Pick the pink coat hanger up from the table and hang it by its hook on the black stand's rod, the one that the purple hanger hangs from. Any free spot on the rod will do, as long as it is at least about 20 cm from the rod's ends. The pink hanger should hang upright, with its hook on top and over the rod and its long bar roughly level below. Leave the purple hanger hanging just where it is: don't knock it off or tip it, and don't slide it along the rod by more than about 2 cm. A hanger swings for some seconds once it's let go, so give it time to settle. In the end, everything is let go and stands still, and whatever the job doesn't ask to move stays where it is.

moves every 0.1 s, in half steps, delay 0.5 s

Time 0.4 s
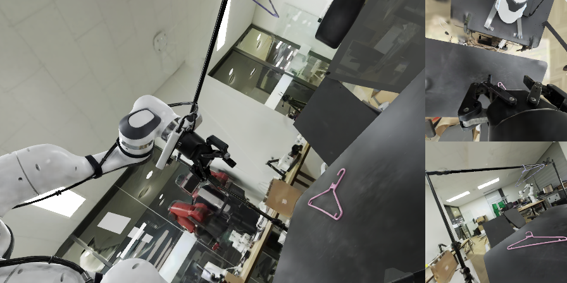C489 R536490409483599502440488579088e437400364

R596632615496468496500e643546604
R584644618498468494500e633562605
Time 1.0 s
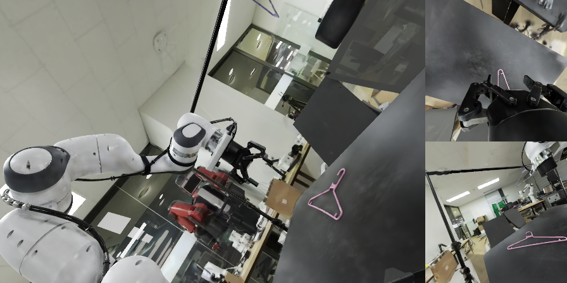C489 R560517437492600497422496562088e469401385

R518694620504466494500e591624601
R511666599506470494500e571614581
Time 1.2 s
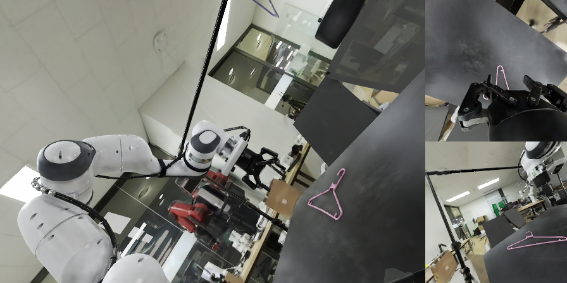C489 R565528446493600496418497556088e479405393

R511626577506476494500e552592560
R514582551504482496500e536566537
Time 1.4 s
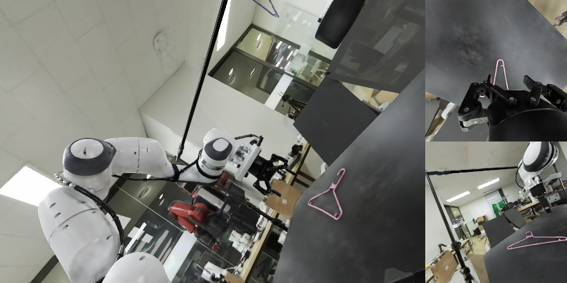C489 R568540455496600497413498549088e486411400

R518540531502488496500e521538517
R521510517502492496500
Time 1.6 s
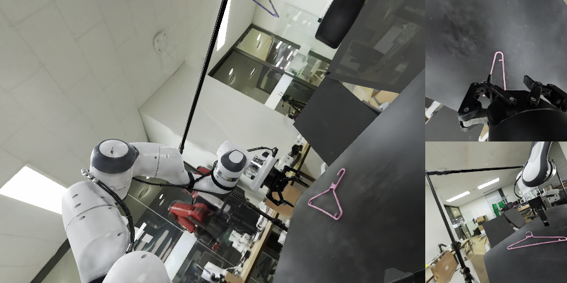C489 R568556465497600497409499541088e494419409

R519496511502494496500
R515494509502496498500
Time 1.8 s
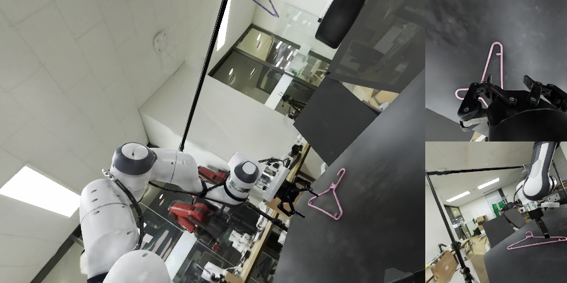C489 R567570472498600498406499535088e499427415

R512496505
R510498503
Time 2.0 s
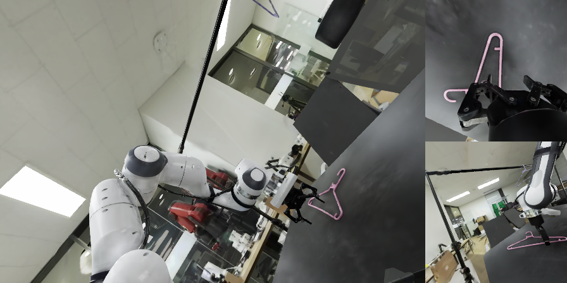C489 R566577475498600499405499531088e501432418

R508500503
R506500500
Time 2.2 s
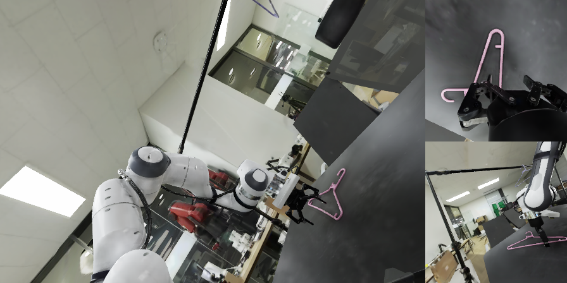C489 R567578476499600499405499530088e502434419

hold
hold
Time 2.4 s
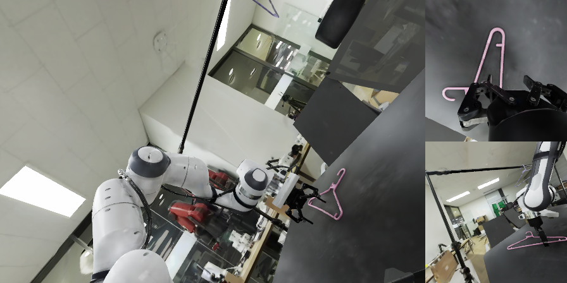C489 R567577477499600499405499530088e502434419

hold
hold
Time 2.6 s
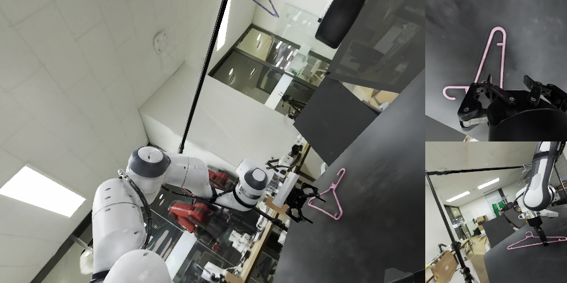C489 R568577477499600499404500529088e502434419

hold
hold
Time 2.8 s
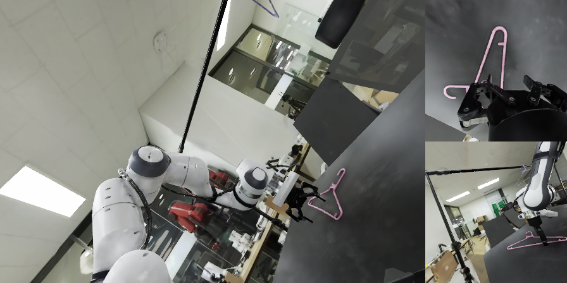C489 R569577477499600500404500529088e502434419

hold
hold
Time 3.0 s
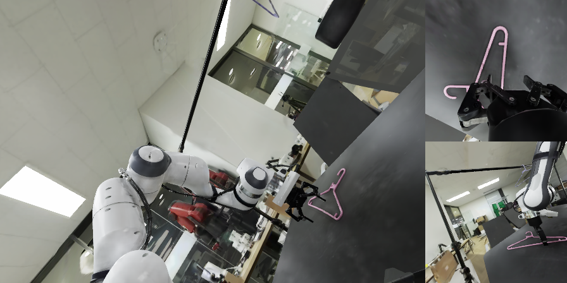C489 R569577477499600500404499529088e503434418

R500504498
R502508496500498500500
R504514496
R508518495500496498500
R508518497
R510518497500496498500
R510516499
R510512499
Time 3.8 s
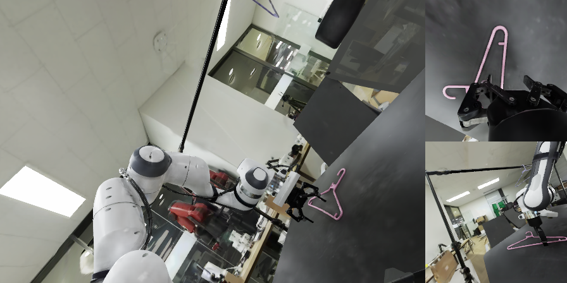C489 R569578477499600500404499528088e503434419

R508508501
R508504501502500498460
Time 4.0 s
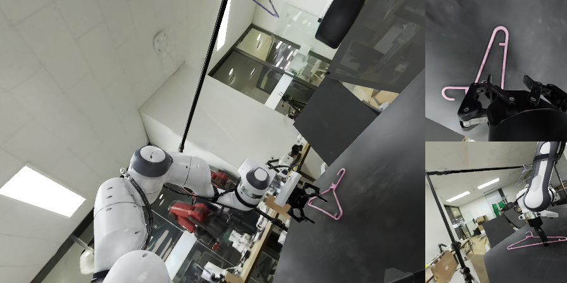C489 R569579477499600499404499528088e503435419

R506502502502500498460
R506500502502500498460
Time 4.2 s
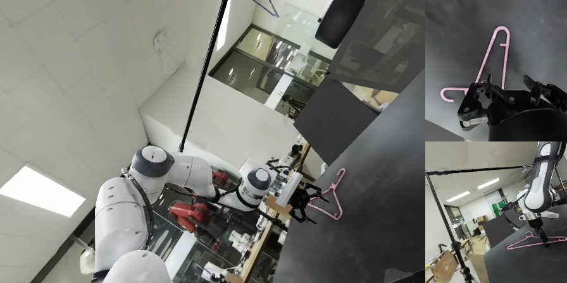C489 R569580476499600499404499527088e504436419

R504502502502500498460
R502502502502500498460
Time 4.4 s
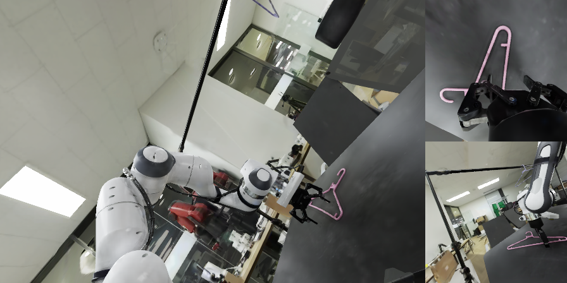C489 R569581476499600499404499526088e504437419

R500502500500500500460
R498500500500500500460
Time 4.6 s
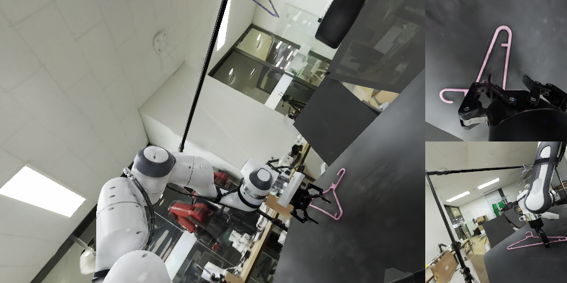C489 R570581476499600499404499526080e504437419

R500500500
R500500500500500500511
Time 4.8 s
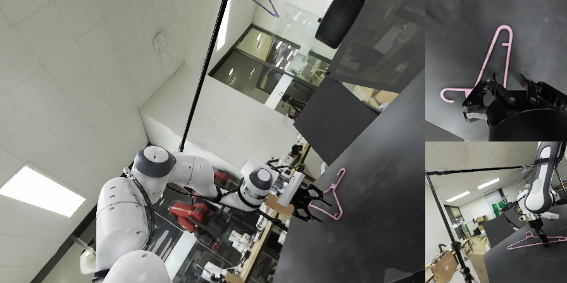C489 R570581476499600499404500526060e504437419

R500500500500500500521
R500500500500500500525
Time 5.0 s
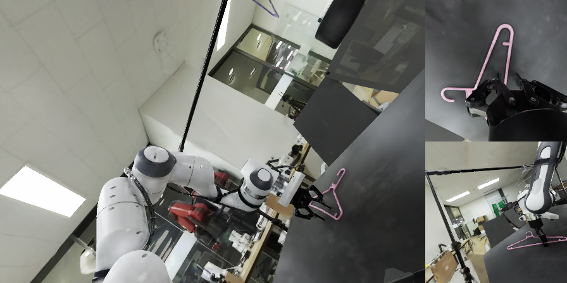C489 R570581476500600500404500526039e505437419

R498500500500500500515
R498500500500500500506
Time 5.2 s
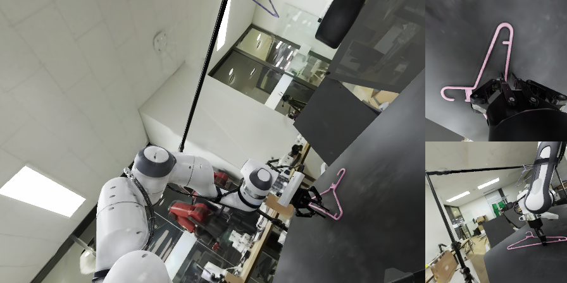C489 R570581477500600500403500526019e504437419

hold
R500500500500500500466
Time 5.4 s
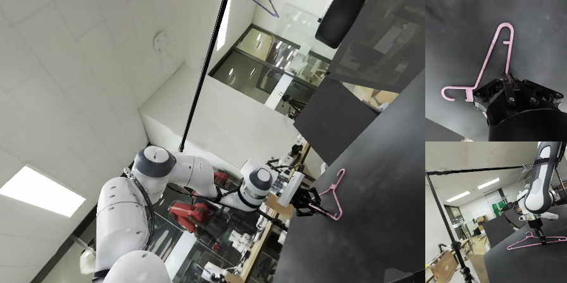C489 R570581477500600500403500526014e504437419

R500498500500500500466
R500498500500500500470
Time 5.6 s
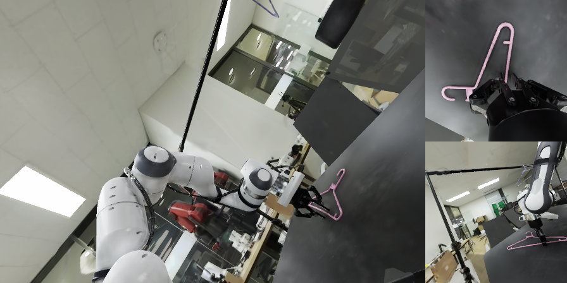C489 R570581477500600500403500526031e505437419

R498498500500500500480
R498498498500500500490
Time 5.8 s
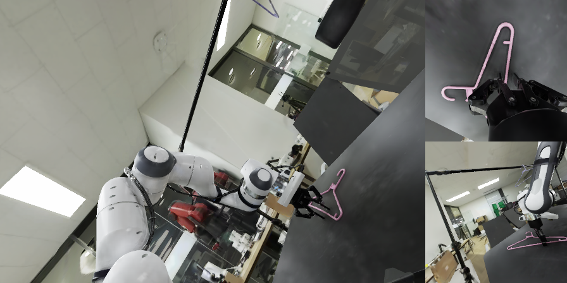C489 R570581477500600500403500526034e505437419

R498498498500500500494
R498498498500500500494
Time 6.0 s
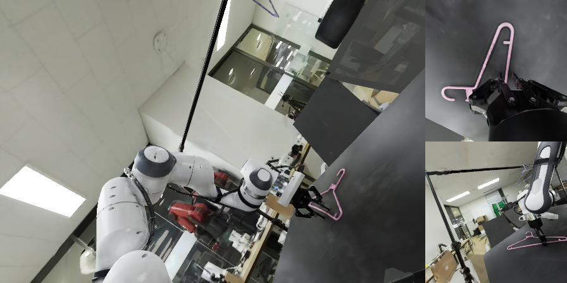C489 R570581477500600500403500526026e505437419

R500488498500500500494
R500478498
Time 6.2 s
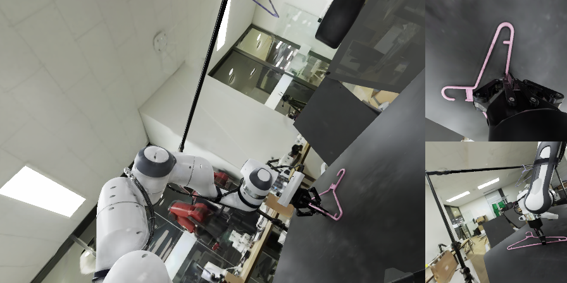C489 R570581477500600500403500526008e505437419

R502448496
R505416492498502498494
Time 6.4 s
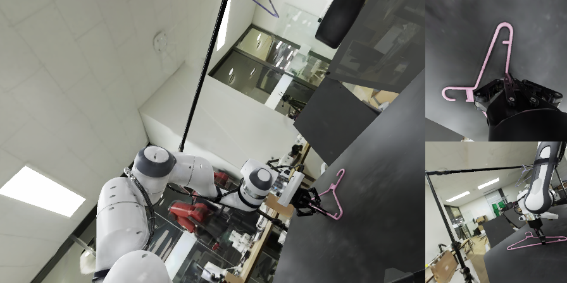C489 R570581477500600500403500526006e504437419

R511378483497504492494
R510350467493506487494
R514336449487512479500
R512334437482518471500
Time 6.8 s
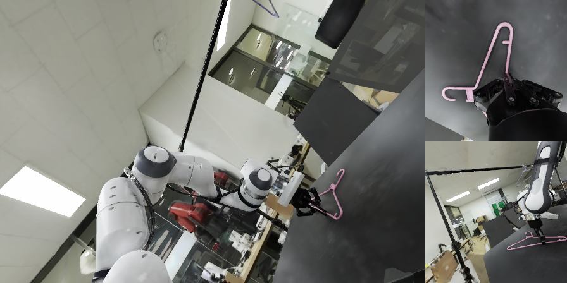C489 R571580477500600500403500526006e504437419

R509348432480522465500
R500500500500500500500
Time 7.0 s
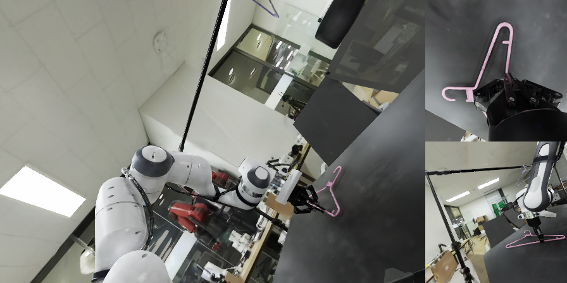C489 R573576478502600502403502526005e503435418

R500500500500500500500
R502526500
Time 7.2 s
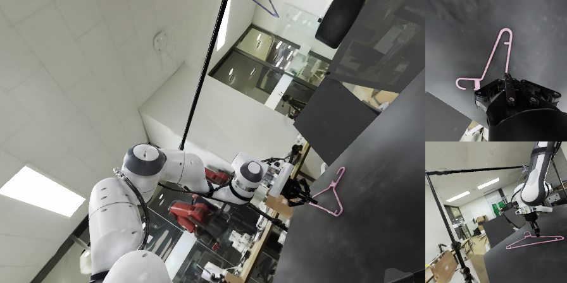C489 R576566478507600502404506526001e500430416

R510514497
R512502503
